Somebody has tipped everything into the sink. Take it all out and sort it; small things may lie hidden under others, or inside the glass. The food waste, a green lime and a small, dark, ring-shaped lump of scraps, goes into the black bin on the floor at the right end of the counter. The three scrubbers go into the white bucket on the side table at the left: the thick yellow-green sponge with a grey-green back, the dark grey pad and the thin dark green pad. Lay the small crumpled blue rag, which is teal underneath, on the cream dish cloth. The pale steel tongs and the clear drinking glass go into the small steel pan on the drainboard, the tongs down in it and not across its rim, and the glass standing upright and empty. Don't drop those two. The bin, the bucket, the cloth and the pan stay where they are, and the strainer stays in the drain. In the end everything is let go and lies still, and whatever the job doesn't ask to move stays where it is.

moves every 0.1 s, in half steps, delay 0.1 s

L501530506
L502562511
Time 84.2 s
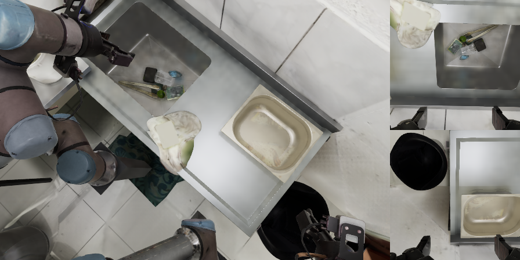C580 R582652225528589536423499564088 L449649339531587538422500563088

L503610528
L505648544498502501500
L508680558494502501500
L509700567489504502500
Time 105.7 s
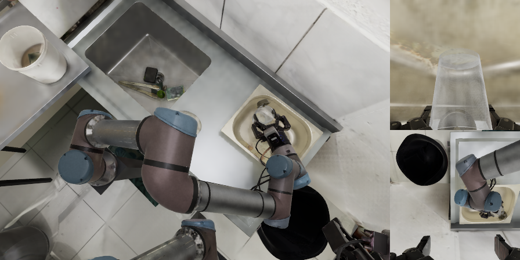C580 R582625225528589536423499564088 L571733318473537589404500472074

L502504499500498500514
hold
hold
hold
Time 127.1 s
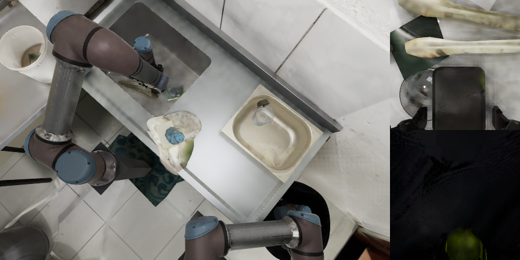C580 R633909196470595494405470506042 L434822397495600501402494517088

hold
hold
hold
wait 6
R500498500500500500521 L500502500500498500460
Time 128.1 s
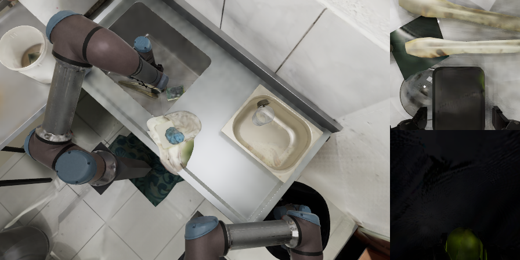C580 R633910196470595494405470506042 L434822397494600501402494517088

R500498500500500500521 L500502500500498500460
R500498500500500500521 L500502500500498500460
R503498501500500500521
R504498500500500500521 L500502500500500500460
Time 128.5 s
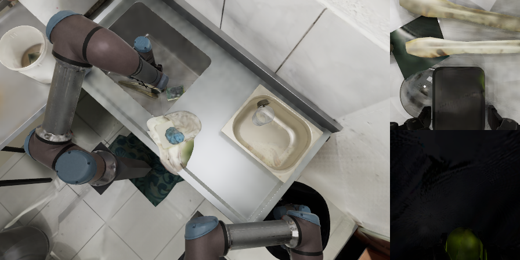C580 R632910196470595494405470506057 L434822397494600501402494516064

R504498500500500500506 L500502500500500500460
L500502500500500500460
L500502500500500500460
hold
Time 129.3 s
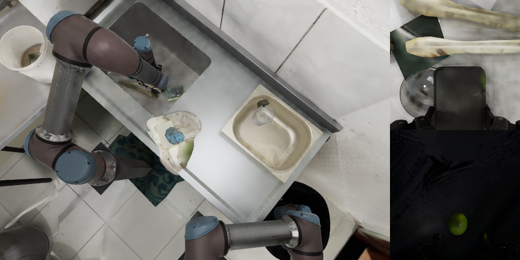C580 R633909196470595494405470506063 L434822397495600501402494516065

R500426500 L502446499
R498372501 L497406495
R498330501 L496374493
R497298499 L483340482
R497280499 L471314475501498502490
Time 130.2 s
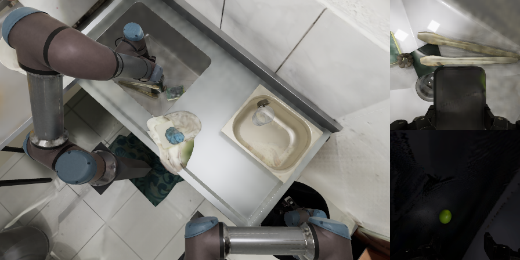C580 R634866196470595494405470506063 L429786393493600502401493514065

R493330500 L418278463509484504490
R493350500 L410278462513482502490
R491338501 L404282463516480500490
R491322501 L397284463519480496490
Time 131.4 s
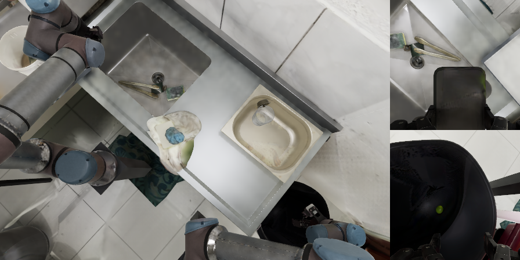C580 R631793196479598496402479506063 L388711383500598522401503489065

R469268499506500471500 L314354475515484475490
R465268500506500471500 L301372473514486476490
R461270500505500474500 L292412469511488480490
R455270499505500476500 L287446465509490481490
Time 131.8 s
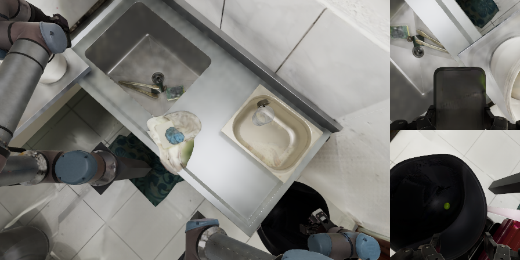C580 R628764196491600498401491505063 L366694380509596528403514483065

R451278499503500482500 L306504461507492484490
R445286497504500486500 L328550455505494488490
R445314497502500492500 L374590460503496494490
R447342496 L414616467
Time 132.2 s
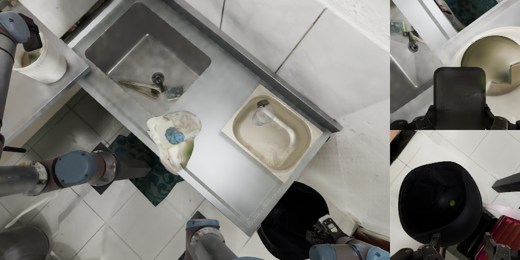C580 R622738196499600500400499505063 L343695376514594531404520480065

R461390497 L451634476
R474430499 L475640485
R486462499 L488626491
R493482500 L494610494
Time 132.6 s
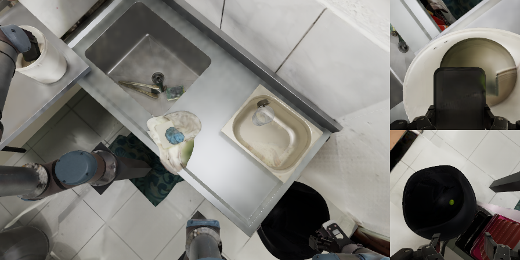C580 R618725196500600500400500505063 L337711374514594532404521479065

R497492499 L498584497
L500566496
L501542497
L501526497
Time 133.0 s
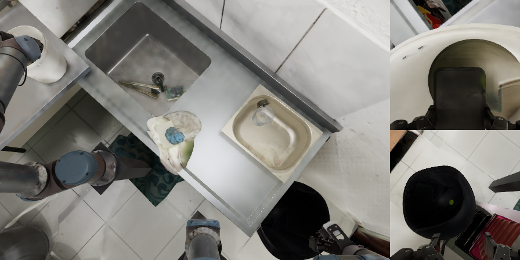C580 R617724196500600500400500505063 L337721374514594532404521479065

L501514497
L501508497
hold
hold
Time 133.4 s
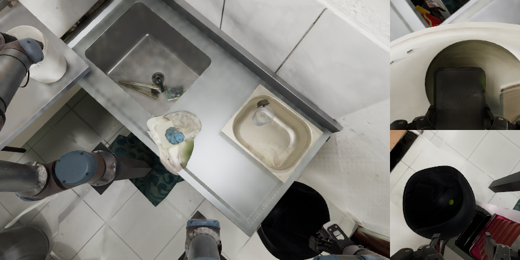C580 R617724196500600500400500505063 L337723373514594532404521479065

hold
hold
L500498500502500499518
L500496500502500499518
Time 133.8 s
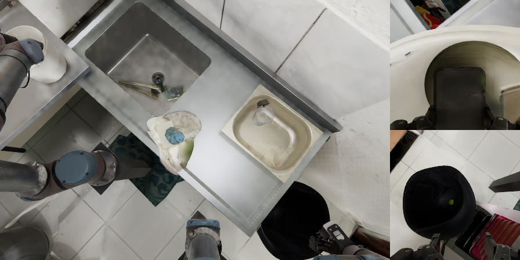C580 R617724196500600500400500505063 L337723373514594531404521480065

L498496501500500500518
L498496501500500500518
L498498501500500500518
hold
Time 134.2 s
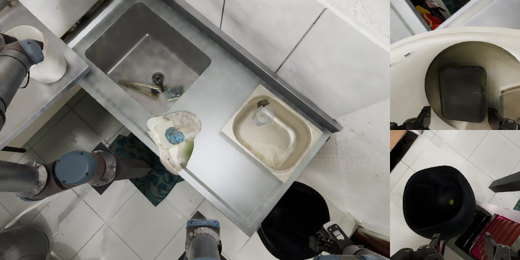C580 R617724196500600500400500505063 L337723373514594532404521480082

hold
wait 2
L502464499
L502426499
L502374499
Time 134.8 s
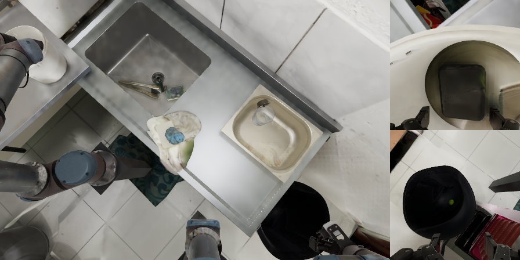C580 R617724196500600500400500505063 L337719373514594532404521480082

L502334499
L503328501
L502334499
L527356503
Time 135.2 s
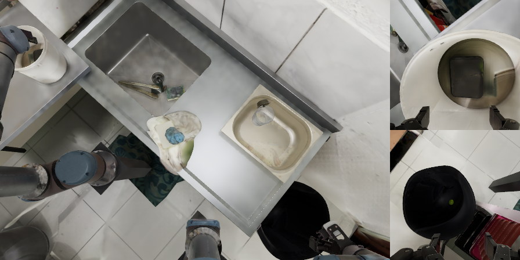C580 R617724196500600500400500505063 L337702373514594532404521480082

L551376505499498498500
L603410509496492498500
L647440513496486498500
L683482515494478497500
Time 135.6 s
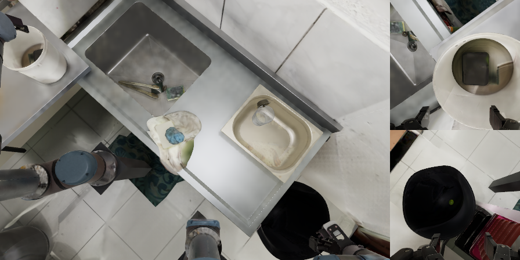C580 R617724196500600500400500505063 L344688374514594531405522478082

L705516517493470495500
L713552514490462492500
L714576513489456490500
L709598512485450490500
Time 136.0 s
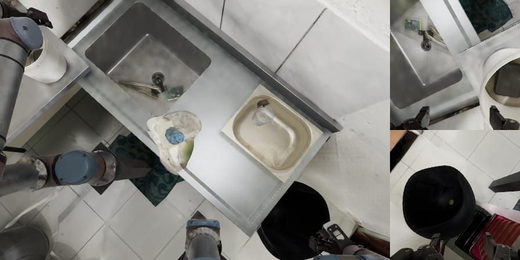C580 R617724196500600500400500505063 L369691377513595530409523465082

L704614508482446490500
L696630506477442488500
L690642504472438488500
L684654501468436489500
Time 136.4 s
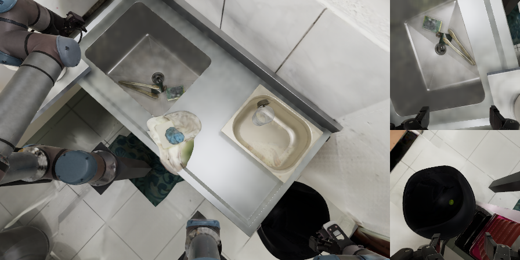C580 R617724196500600500400500505063 L393704378511596525421524443082

L677660501466434490500
L668670499464434491500
L662676495463434492500
L654684493463436492500
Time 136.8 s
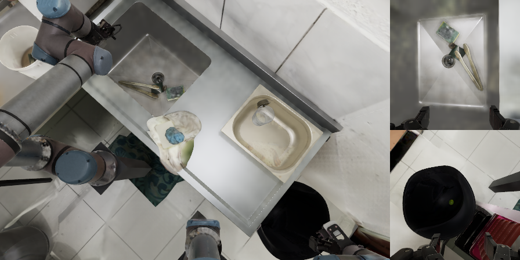C580 R617724196500600500400500505063 L417726379510599512444516419082

L647690490461436493500
L637696489464440493500
L630700489465442495500
L620706487467448496500
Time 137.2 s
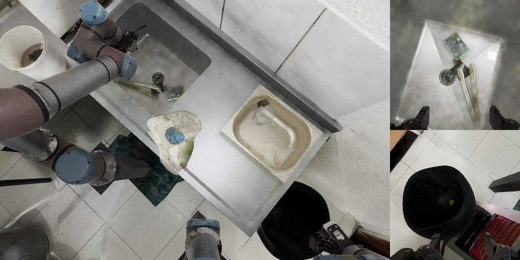C580 R617724196500600500400500505063 L432746378512599501464505407082

L612712485470452497500
L598718482476460498500
L587722479480466498500
L570708477486476499500
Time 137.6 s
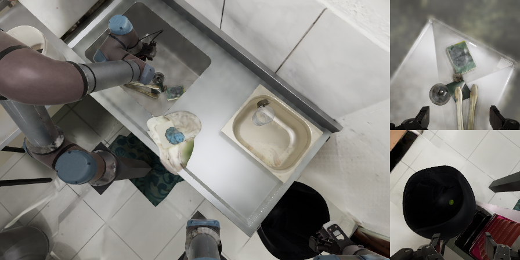C580 R617724196500600500400500505063 L445772377514599492482494402082

L556694477491484501500
L539662479496490500500
L529634483497494499500
L518592487
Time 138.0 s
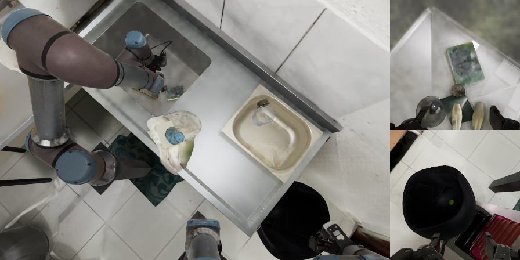C580 R617724196500600500400500505063 L451794374515598489489491401082

L511558491
L506532494
L502516496
L501506497
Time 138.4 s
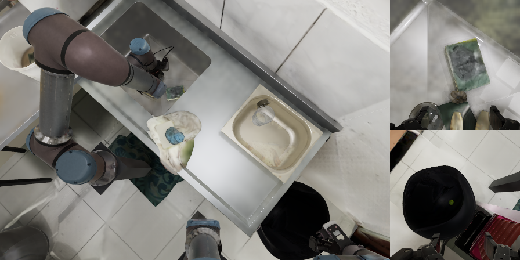C580 R617724196500600500400500505063 L453801373515598489490490401082

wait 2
L500494500
L498494501
L498496501
L498496501
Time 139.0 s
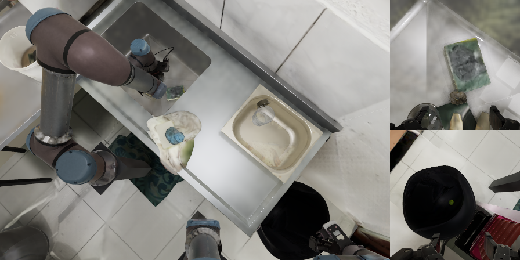C580 R617724196500600500400500505063 L453801373515598489490490401082

hold
hold
hold
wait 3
L505528497498504501482
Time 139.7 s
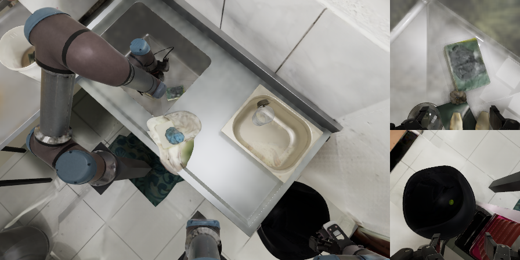C580 R617724196500600500400500505063 L453801373515598489490490401082

L510554494497506499482
L513578490497508499482
L516590488497508499490
L515586489497506499491
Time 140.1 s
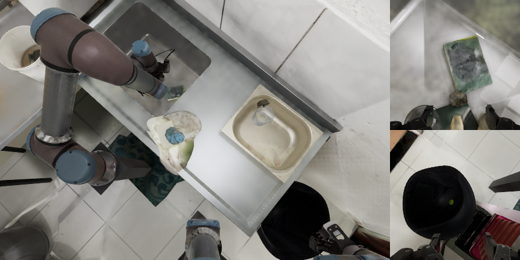C580 R617724196500600500400500505063 L453807373515598488487489401064

L515578489
L511562491
L509550492
L508534493
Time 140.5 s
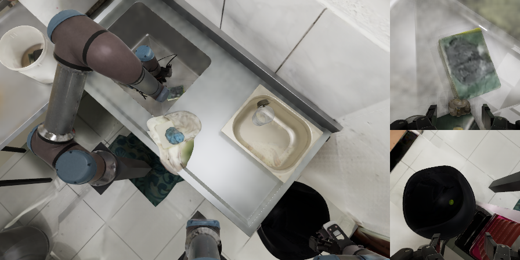C580 R617724196500600500400500505063 L455816372515598487486489402064

L505522497
L503512498
L503506498
L503504498
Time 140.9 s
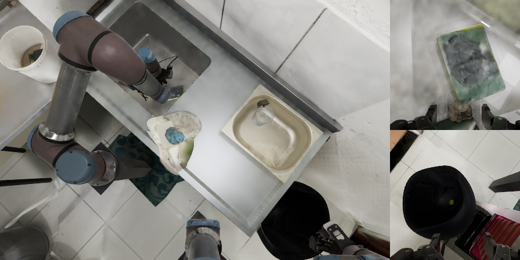C580 R617724196500600500400500505063 L455818371515598487486489402064

L503502498
hold
hold
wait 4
L498500501500500500460
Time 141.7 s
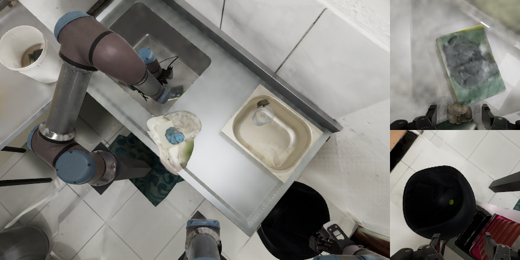C580 R617724196500600500400500505063 L456818371515598486486488402064

L498500501500500500460
L498500501500500500460
hold
L500500500500500500460
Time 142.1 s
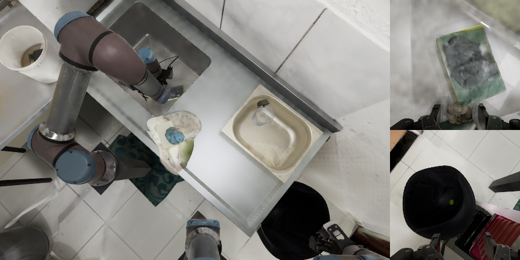C580 R617724196500600500400500505063 L455818371515598486486489402039

L500502500500500500462
L500502500500500500471
L500500500500500500471
R493522511501500502494 L498474501500500500471
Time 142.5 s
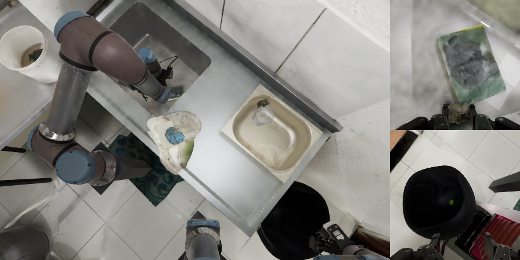C580 R617724196500600500400500505063 L455818371515598486486489402029

R487544521501500502494 L497446502
R470550552502500508494 L497414502
R456550579503502512490 L498390504
R438528611506504522500 L514364492
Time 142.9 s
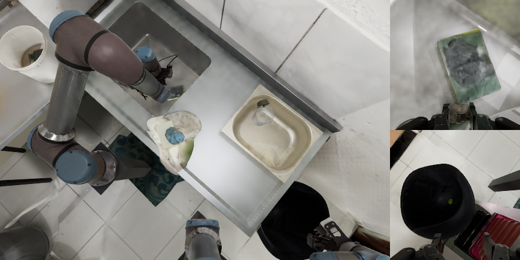C580 R615729201497600501400497506057 L455810371515598486486488402029

R425510632508504530500 L527344479
R411486649511506542500 L549322462501502497490
R404468661513508550500 L565306445500504496490
R398452666515510561500 L579296433498506489490
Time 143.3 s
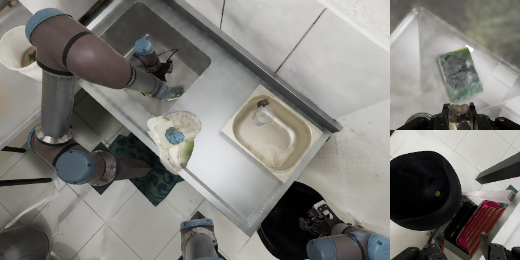C580 R606729216485599505401484507053 L459793369515598486485489402029

R395442668517512569500 L587292423498508485490
R392436668518512578500 L595292417497510476490
R390430669519512584500 L599292412497510467490
R389428667519512588500 L607296405494510455490
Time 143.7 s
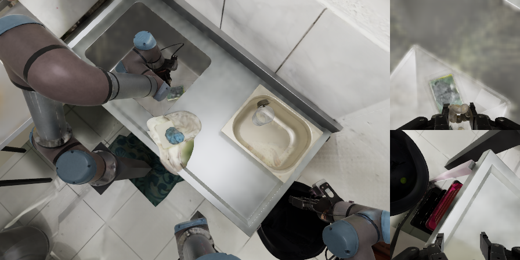C580 R594722236457589513411456509053 L470768360522596485481489402029

R389426667520512593500 L611300400492510447490
R388426665518512594500 L617306394491508441490
R388426665517512597500 L622308391490508436490
R386428665516510595500 L627314388491508433490
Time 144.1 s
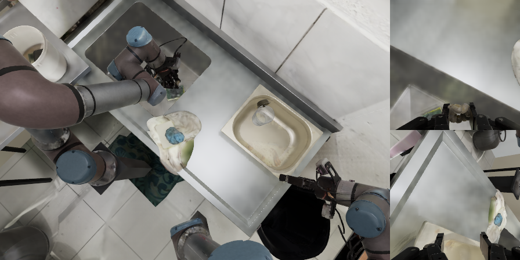C580 R580714256427565523435425508053 L484744348542589481475491404029

R385430663517508592500 L631318384493506432490
R384434661516506586500 L635328379494506434490
R381438660514506580500 L639334374493504437490
R381444656511504570500 L644346367494504443490
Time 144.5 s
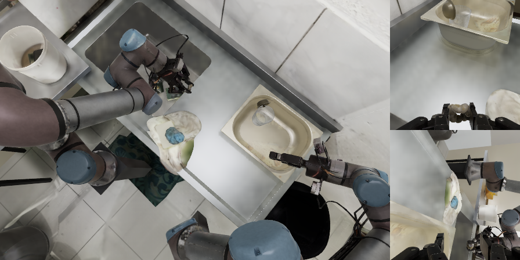C580 R566705275409532528468405503053 L500723335565573477471496404029

R380450651509504562500 L648354362495504447490
R385460640506502550500 L647374363496502458490
R389468628504502539500 L642390366496502465490
R401478604504502526500 L622416384497500476490
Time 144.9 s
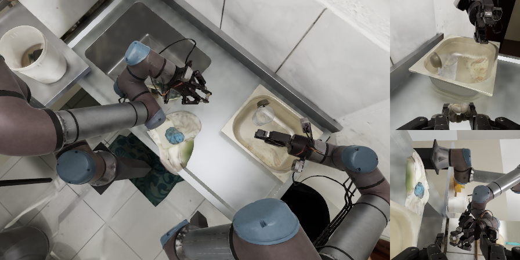C580 R551699293405507530492400499053 L518707319578558475470500405029

R412486584503502517500 L605436402498500485490
R437492555501500509500 L573458431498500489490
R460496535 L546472457
R476498519 L525484476
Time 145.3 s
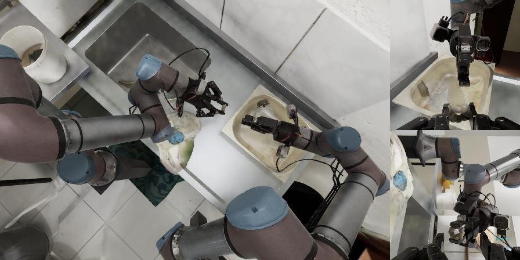C580 R541697303405500531499400499053 L530700308581553475469502405029

R489500509 L513492487
R494500506 L506496494
R498502504 L502498496
hold
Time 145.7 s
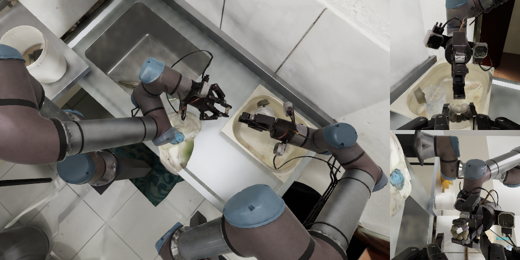C580 R540697304405500530499400499053 L531699307582552475469502405029

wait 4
R474498506
R445498516
R429498521
R421496523
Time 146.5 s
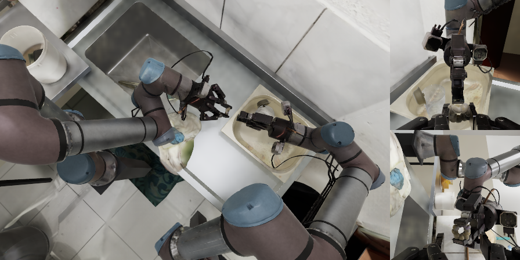C580 R535698305405500530500400499053 L531699307582552475470502405029

R431496520
R441496518
R460496512
R475496508
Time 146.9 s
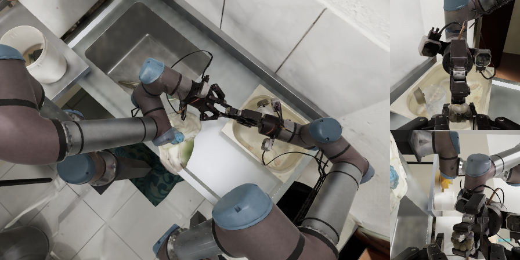C580 R529697308405500530500400499053 L531699307582552475470502405029

R486498504
R491498501
R497498499
hold
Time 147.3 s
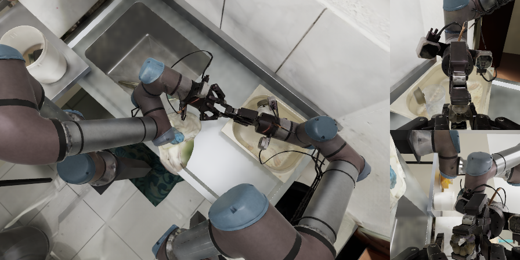C580 R527697308405500530500400499053 L531699307582552475469502405029

hold
R502500499500500500460
R502500499500500500460
R502500499500500500460
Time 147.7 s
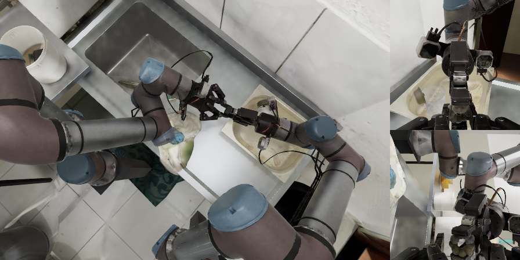C580 R527697308405500530499400499053 L531699307582552475470502405029

hold
R502500499500500500460
R500500500501500502468
R500500500501500502468
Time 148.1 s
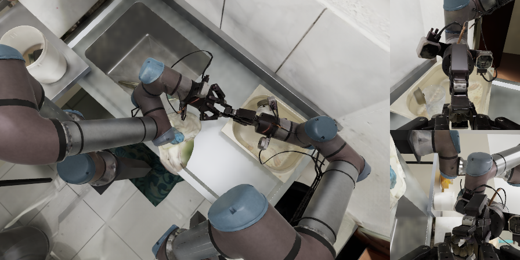C580 R527697308405500530499400499032 L531699307582552475469502405029

R500500500501500502469
hold
hold
hold
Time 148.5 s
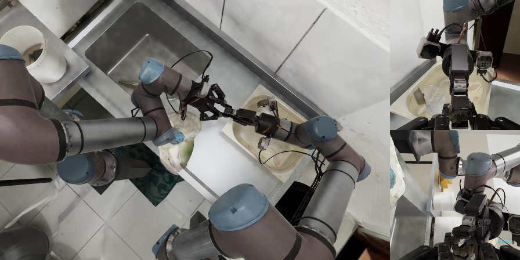C580 R527697308405499530500400498031 L531699307582552475469502405028

hold
hold
hold
L500502500501500502540
L500500500501500502540
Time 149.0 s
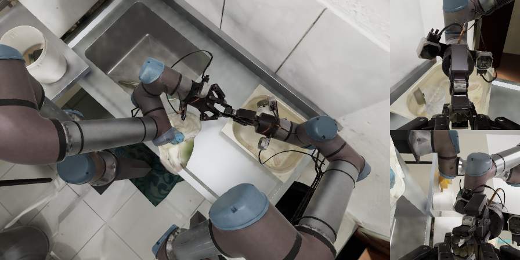C580 R527697308405499530500400498031 L531699307582552475469502405028

R524500493 L471482510501500502540
R548500483 L443464517500500500540
R588496456501502497490 L412456536500500500540
R618492428500500496490 L392456549499500503530
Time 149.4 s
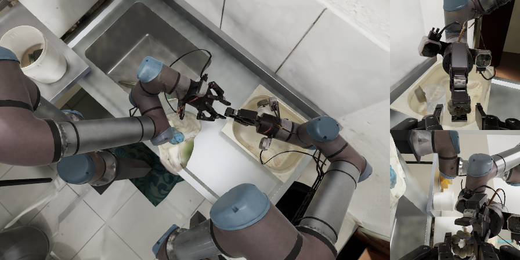C580 R530697307405500530500400498031 L527697308581553475470502405063

R642492398501500490490 L369490570501502509515
R657492376504500486490 L356524587502502515510
R663500358507498477490 L346564597505504525508
R663508347509498472490 L343594604506506534500
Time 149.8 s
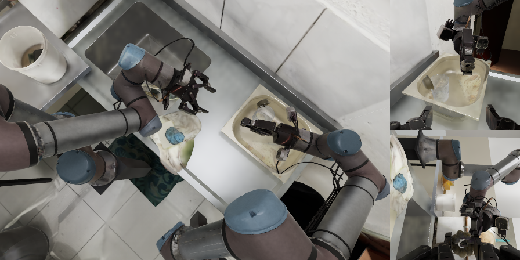C580 R547696295405503530496400497031 L511697317578557475469501405078

R661524340512496465490 L346618605507506544500
R659538337512494461490 L347632604509508551500
R655554337515492454490 L351642601508508558500
R653568338515492450490 L353650600510506564500
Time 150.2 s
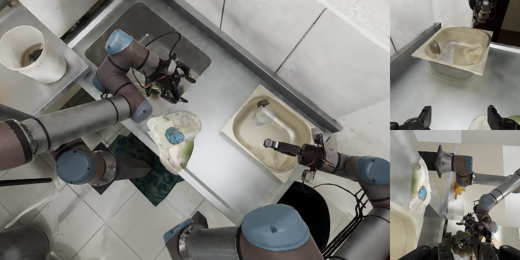C580 R569701273406518529479403491031 L491714332563574476467497406078

R648586341517488446490 L356656598510506568500
R643598344518486443490 L358660597510506573500
R636614348518482440490 L359662596511504575500
R632626353519480438490 L361664595511504575500
